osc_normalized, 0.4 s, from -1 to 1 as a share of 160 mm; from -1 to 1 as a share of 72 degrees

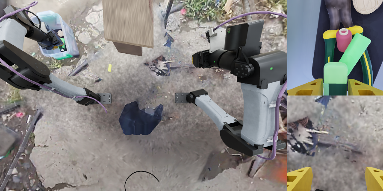R 200 -261 244, 41 10 -91, 24 -97 1, 52. L 333 512 54, 9 5 -99, 47 -88 0, 21. Camera 47 -6 725, -4 0 -100, -1 -100 0

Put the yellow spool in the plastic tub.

[0.000, 0.000, 0.000, 0.000, 0.000, 0.000, -0.14, 0.001, -0.004, 0.002, -0.001, 0.002, 0.000, 0.31]
